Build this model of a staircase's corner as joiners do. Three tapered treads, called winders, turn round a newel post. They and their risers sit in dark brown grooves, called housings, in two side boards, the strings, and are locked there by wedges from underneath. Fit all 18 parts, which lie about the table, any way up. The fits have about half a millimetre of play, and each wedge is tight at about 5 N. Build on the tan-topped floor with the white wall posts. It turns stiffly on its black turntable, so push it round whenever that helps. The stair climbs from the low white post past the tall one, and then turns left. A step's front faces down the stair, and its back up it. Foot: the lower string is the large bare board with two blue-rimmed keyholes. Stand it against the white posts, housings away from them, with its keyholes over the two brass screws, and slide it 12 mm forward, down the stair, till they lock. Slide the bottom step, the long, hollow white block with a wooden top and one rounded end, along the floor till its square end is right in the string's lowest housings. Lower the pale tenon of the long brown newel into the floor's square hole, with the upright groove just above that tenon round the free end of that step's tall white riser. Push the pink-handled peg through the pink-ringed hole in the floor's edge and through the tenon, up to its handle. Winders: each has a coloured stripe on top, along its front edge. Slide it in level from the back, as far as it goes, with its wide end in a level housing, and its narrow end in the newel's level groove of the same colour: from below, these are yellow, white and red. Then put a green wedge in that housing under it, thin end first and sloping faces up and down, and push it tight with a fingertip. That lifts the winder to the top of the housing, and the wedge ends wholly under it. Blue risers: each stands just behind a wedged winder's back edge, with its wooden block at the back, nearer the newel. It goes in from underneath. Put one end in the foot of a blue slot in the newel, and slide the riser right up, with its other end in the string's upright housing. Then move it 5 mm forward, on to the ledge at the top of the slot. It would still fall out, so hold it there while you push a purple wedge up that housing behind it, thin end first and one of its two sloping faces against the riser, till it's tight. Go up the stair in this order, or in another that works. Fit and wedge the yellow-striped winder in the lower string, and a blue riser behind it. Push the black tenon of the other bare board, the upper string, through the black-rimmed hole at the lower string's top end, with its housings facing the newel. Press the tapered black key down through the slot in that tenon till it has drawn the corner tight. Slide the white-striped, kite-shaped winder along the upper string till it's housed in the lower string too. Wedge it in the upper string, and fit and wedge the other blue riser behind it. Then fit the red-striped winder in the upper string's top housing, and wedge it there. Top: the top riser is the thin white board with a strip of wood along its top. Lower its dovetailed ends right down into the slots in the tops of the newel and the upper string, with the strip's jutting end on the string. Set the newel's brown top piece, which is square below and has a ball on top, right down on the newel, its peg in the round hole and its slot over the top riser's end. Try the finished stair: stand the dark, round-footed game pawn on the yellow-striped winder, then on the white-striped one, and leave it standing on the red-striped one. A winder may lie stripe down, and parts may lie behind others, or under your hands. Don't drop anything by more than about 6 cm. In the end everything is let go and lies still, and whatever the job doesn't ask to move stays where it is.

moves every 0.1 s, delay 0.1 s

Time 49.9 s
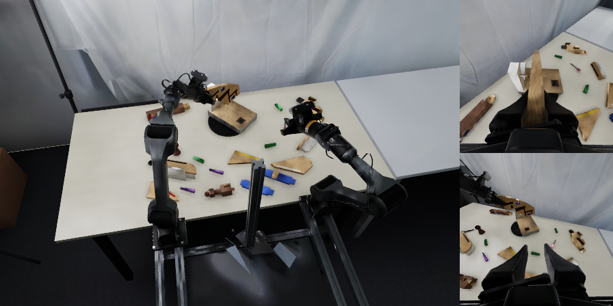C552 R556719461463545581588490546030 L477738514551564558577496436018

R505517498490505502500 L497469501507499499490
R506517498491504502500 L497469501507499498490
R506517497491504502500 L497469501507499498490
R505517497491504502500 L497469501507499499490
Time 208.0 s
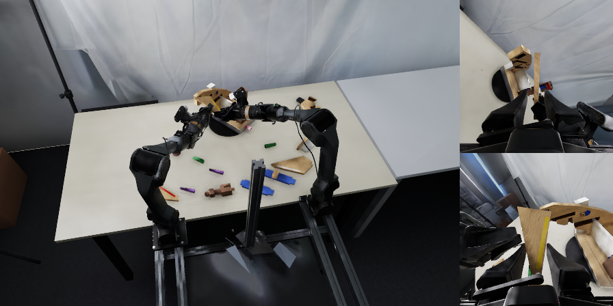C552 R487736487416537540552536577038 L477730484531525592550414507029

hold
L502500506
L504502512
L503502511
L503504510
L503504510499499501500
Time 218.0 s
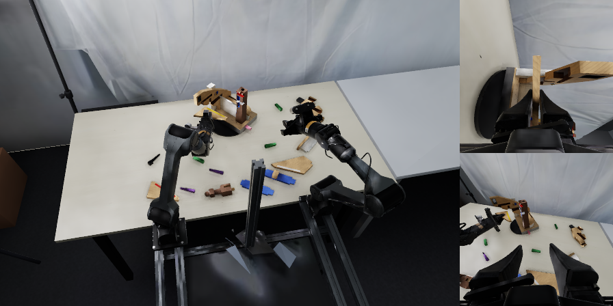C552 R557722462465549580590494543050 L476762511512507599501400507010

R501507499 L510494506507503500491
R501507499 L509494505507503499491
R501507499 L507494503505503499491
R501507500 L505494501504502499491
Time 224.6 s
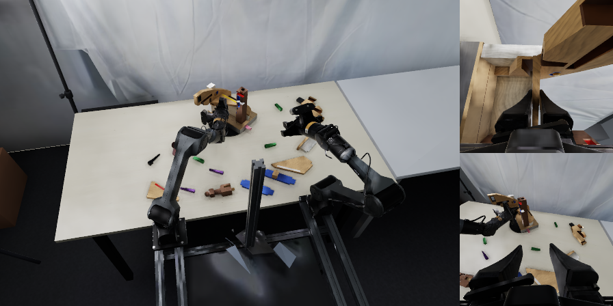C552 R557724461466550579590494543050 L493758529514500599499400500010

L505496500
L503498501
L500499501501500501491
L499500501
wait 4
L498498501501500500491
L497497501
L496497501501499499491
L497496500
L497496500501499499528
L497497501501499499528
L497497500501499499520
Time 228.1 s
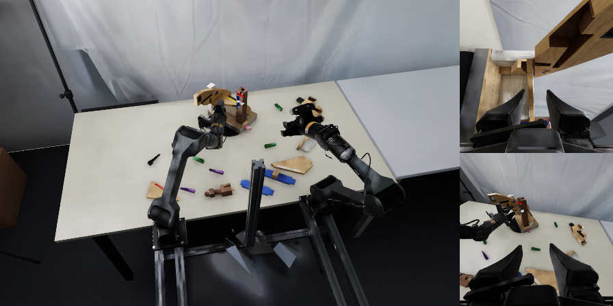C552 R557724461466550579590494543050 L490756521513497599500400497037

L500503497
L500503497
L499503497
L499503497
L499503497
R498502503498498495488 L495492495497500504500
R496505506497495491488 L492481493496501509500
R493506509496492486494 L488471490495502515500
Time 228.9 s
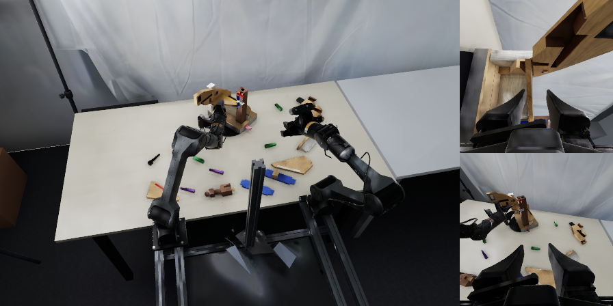C552 R557725462467553578590492543042 L490754520513498599502400497037

R490505511495491485500 L485468488494503518500
R492502509496493489500 L487479489494503516500
R492504509496493488500 L487482486494503517500
R490506510495491487500 L486482482493504519500
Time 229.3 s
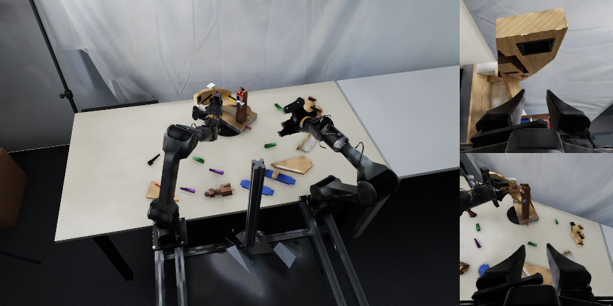C552 R555728465470563572583481552039 L485742517515502599517401500037

R492505508496493490500 L489488484494504516500
R491506509496491488500 L487486481494504517500
R490508510495490487500 L485486477494504519500
R491504508496492490500 L488492480494503516500
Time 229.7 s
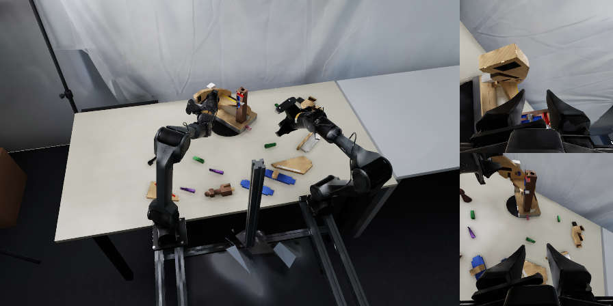C552 R553732468474571565575473560039 L481734511518509598534406503037

R491507508495491489500 L487491478495504517500
R491510509494490487500 L484491473494505519500
R492506507496492490500 L486495477494504516500
R492508508496491490500 L486495475495504517500
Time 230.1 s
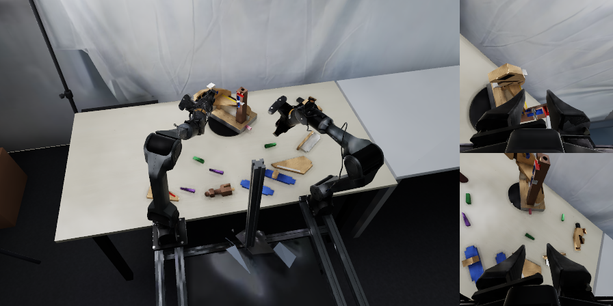C552 R550736472479580557564468569039 L476727504519515597550413504037

R491510510495490488500 L484496470494504519500
R493508508496491489500 L486499475495504516500
R493510508495490489500 L486499472495505516500
R493512509494489487500 L486500467495506518500
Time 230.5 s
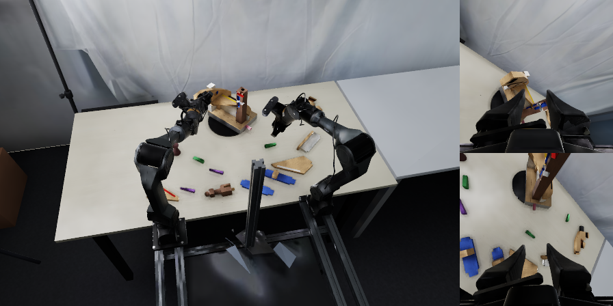C552 R547741474484586549552466578039 L471722495520522595565424503037

R494509508496490490500 L489502472495505515500
R494510507495490489500 L488503471495504517500
R493512508494489488500 L485504467494504518500
R494510507495490490500 L487506471495504516500
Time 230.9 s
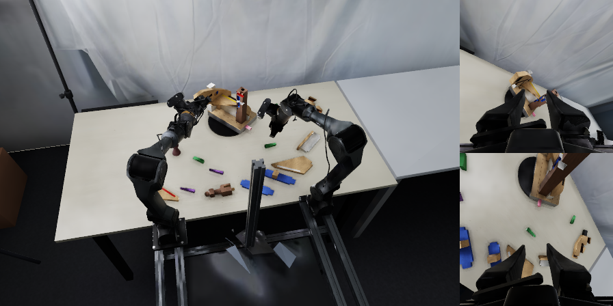C552 R545746477490591540538466586039 L467719485521528594579438500037

R494512507495490490500 L485508469494504515500
R494514507494489489500 L483509466494504517500
R494511506495490491500 L485510470495503516500
R495513506495489490500 L484511469495503517500
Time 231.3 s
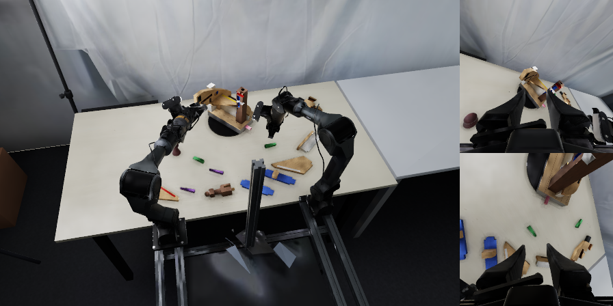C552 R543752479497594533524469592039 L463718474520533592587451499037

R494515506494488489500 L481513466494503518500
R495512506495490491500 L483513470494503516500
R496514505494490491500 L482515468494503516500
R495515505493489490500 L481516465493502517500
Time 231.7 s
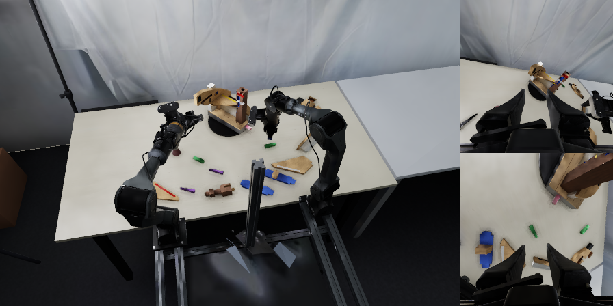C552 R542757481504596526510474596039 L457719465517539591595468496037

R496513504493489491500 L483516468493502514500
R496515504493489491500 L483518467493502515500
R497517504492488490500 L482520464493503517500
R497515503493490491500 L485520468493502514500
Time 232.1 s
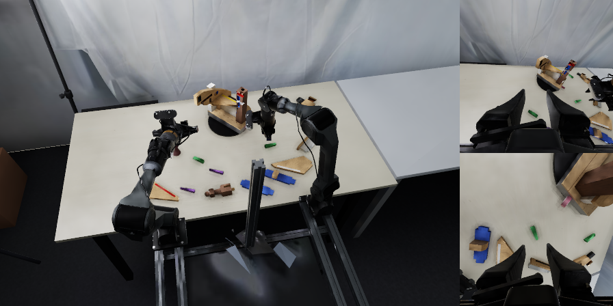C552 R540764482511598518496482598039 L452722454513544589599484494037

R496517503492488490500 L486521469492502515500
R497519503492487489500 L486521470492502514500
R498514502493490492500 L488518477494502511500
R499514501494492493500 L493514487495501506500
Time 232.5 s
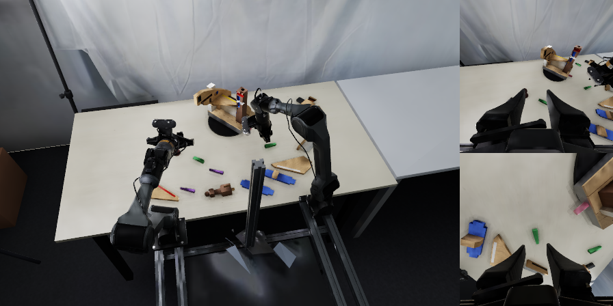C552 R539771483520597511482492598039 L448725444508549587600500491037

R500513502495493495500 L497510494496500502500
R500513502496493495500 L499509497496499500500
R500510501497494496500 L500509497496499499500
R501507501498496498500 L500508497496499499500
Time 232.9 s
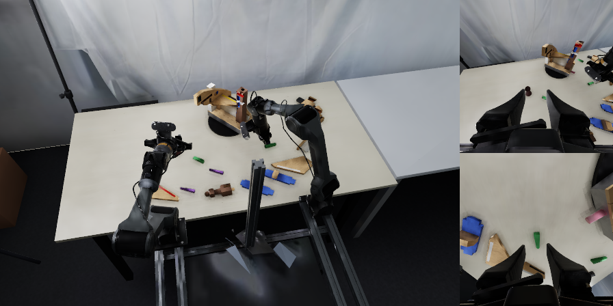C552 R540776483524597508476498597039 L447725443507549587600502491037

R501506502 L499508497497499499500
R501505502 L499508497497500500500
R501506503 L499507498497500500500
R502508502 L500507498497500500500
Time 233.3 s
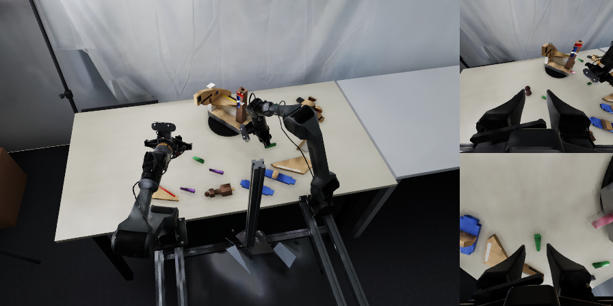C552 R540778483526596507474500597039 L447725443507550587600502491037

R503507502 L500507498497499499500
R503504501 L499507498497499499500
R503501501 L499507498497499499500
R503500501 L499507498497499499500
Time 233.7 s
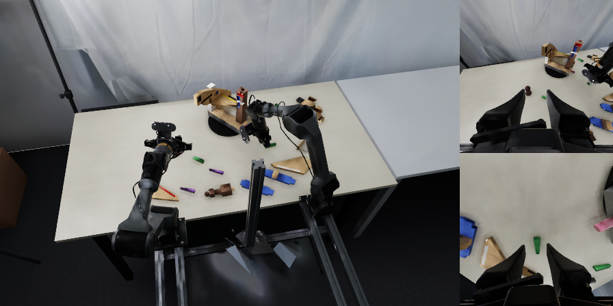C552 R540780483525597507474500596039 L447725443507550587600502491037

R502499502 L500507498497499499500
R502499502 L499507498497499499500
R502499501 L499507498497499499500
R502499501 L499507498497499500500
R502499502 L499507498497499500500
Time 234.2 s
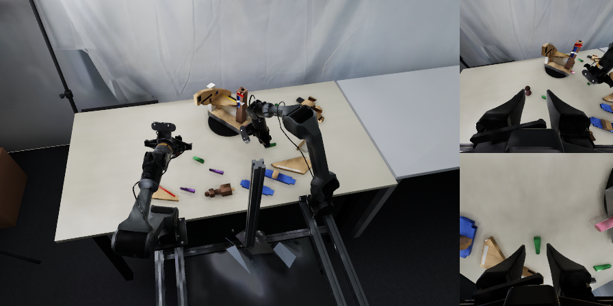C552 R540781483525597507474500596039 L447725443507550587600501491037

R502499501 L499507498497499499500
R502499501 L499507498497499499500
R502499502 L499507498497500500500
R502499501 L500507498497500499500
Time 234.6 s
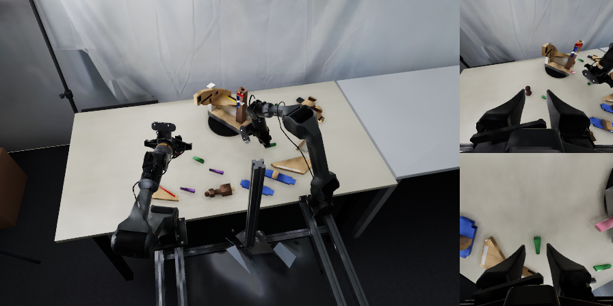C552 R540781483525597507474500596039 L447725443507550587600502491037

R502499501 L500507498497499499500
R502499502 L500507498497499499500
R502499501 L499507498497499499500
R502499501 L499507498497499500500
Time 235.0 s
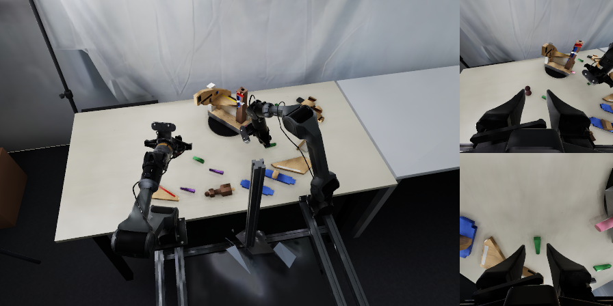C552 R540781483525597507474500596039 L447725443507550587600502491037

R502499501 L499507498497499500500
R502499501 L499507498497499499500
R502499502 L499507498497499499500
R502499501 L499507498497500500500
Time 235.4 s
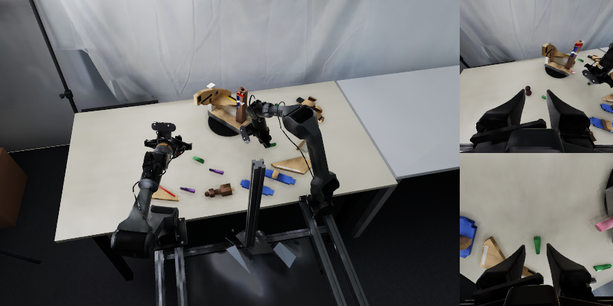C552 R540781484525597507474500596039 L447725443507550587600502491037

R501499501 L500507498497500499500
L500507498497499499500
L500507498497499499500
L499507498497499499500
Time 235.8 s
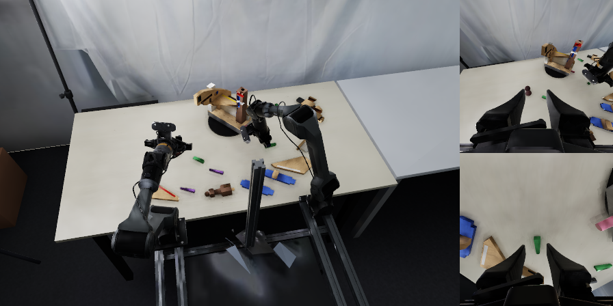C552 R540781484525596507474500597039 L447725443507550587600502491037

L499507498497499500500
L499507498497499500500
R502505501 L499507498497499499500
R503511502 L499507498497499499500
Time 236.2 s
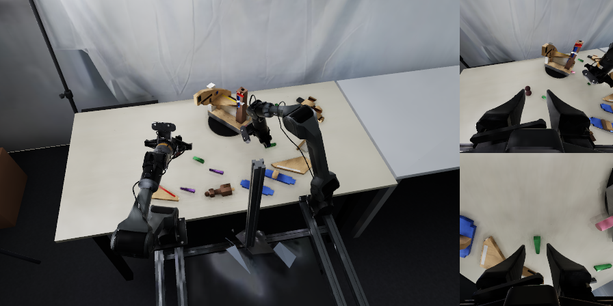C552 R541781484525596507474500597039 L447725443507549587600502491037

R503511502 L499507498497500500500
R503512502 L500507498497500499500
R503512502 L500507498497499499500
R503513501 L500507498497499499500
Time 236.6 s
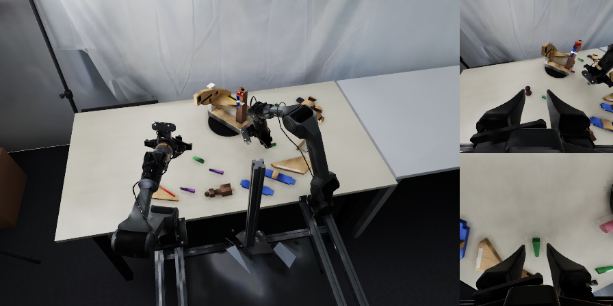C552 R541784484525597508473499596039 L447725443507550587600502490037

R503512501 L499507498497499499500
R502510501 L499507498497499500500
R502509501 L499507498497499500500
R502509501 L499507498497499499500
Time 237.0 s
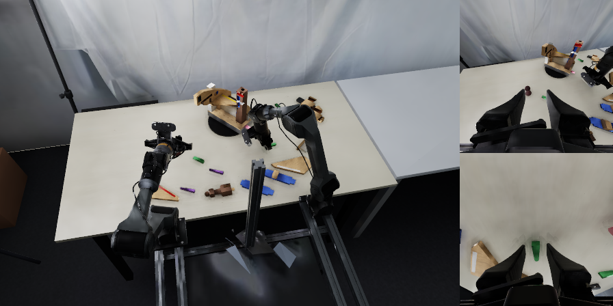C552 R542787485525597508473499596039 L447725443507549587600502491037

R502509500 L499507498497499499500
R502507500 L499507498497500500500
R501505499 L499507498497500499500
R501503499 L499507498497499499500
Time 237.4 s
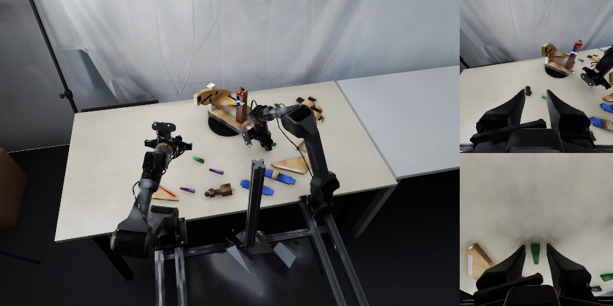C552 R543789485525597508473499596039 L447725443507550587600502491037

R501502499 L500507498497499499500
R501502499 L500507498497499499500
R500502500 L500507498497499499500
L500507498497499499500
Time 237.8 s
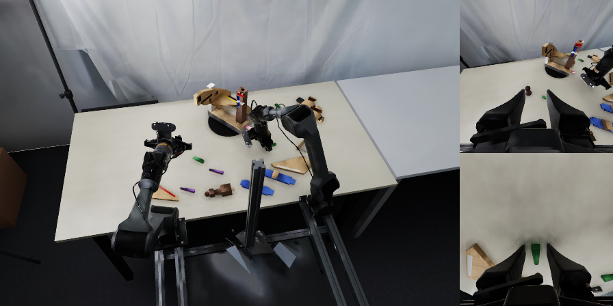C552 R543789485525597507473500596039 L447725443507550587600502491037

L499507498497499499500
L499507498497500500500
L499507498497500500500
L500507498497500500500
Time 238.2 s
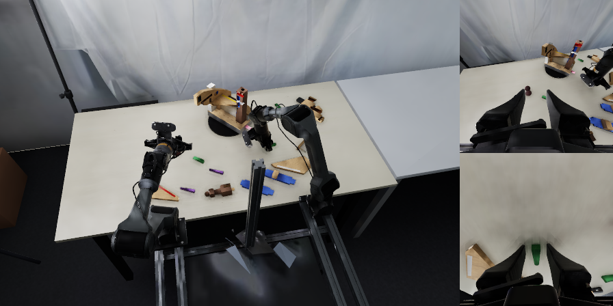C552 R543789485525597507473500596039 L447725443507550587600502491037

L500507498497499499500
L499507498497499499500
L499507498497499499500
L499507498497499499500
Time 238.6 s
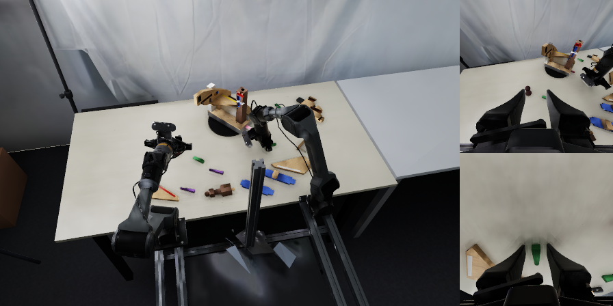C552 R543789485525597507473500596039 L447725443507550587600502491037

L499507498497499499500
L499507498497499499500
L499507498497499499500
L500507498497499499500
L500507498497499499500
L499507498497499500500
L499507498
